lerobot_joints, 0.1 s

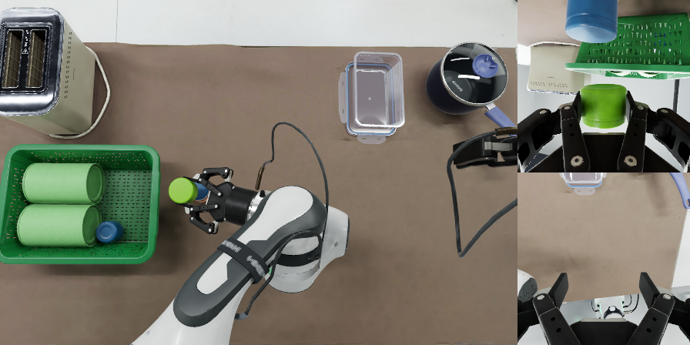R joints 1 1 7 -81 -5 81 12, 536 -340 399, 2 -10 -99, -5 -99 10, 87. L joints -48 33 -8 -88 57 72 41, 521 147 151, 26 91 -34, -97 25 -6, 51. Camera 446 7 862, 16 -2 -99, 0 -100 2
{"right_j1.pos": 0.8, "right_j2.pos": 0.7, "right_j3.pos": 7.2, "right_j4.pos": -80.6, "right_j5.pos": -4.9, "right_j6.pos": 80.9, "right_j7.pos": 11.7, "right_grip.pos": 99, "left_j1.pos": -48.4, "left_j2.pos": 33.0, "left_j3.pos": -7.6, "left_j4.pos": -88.4, "left_j5.pos": 57.2, "left_j6.pos": 72.0, "left_j7.pos": 41.5, "left_grip.pos": 58}

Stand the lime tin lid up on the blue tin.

{"right_j1.pos": 0.8, "right_j2.pos": 0.7, "right_j3.pos": 7.2, "right_j4.pos": -80.6, "right_j5.pos": -4.9, "right_j6.pos": 80.9, "right_j7.pos": 11.7, "right_grip.pos": 99, "left_j1.pos": -50.3, "left_j2.pos": 37.6, "left_j3.pos": -6.9, "left_j4.pos": -87.3, "left_j5.pos": 62.6, "left_j6.pos": 71.9, "left_j7.pos": 43.9, "left_grip.pos": 12}
